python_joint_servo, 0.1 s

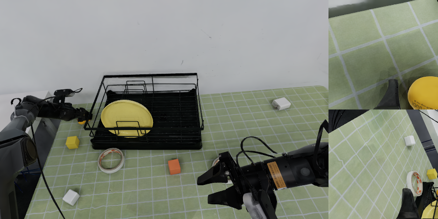R joints 21 91 -31 -90 -56 -24, 199 -35 197, 0 87 -50, 48 44 76, 46. L joints 21 161 -134 -45 54 58, 597 401 28, 48 -39 -79, -35 -91 24, 64. Camera 25 38 651, 68 3 -73, -2 -100 -6
right.servo_j([0.358, 1.597, -0.543, -1.569, -0.969, -0.416])
right.gripper.move(0.046)
left.servo_j([0.375, 2.811, -2.337, -0.784, 0.939, 1.010])
left.gripper.move(0.064)

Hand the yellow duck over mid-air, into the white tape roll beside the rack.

left.servo_j([0.373, 2.805, -2.325, -0.791, 0.937, 1.015])
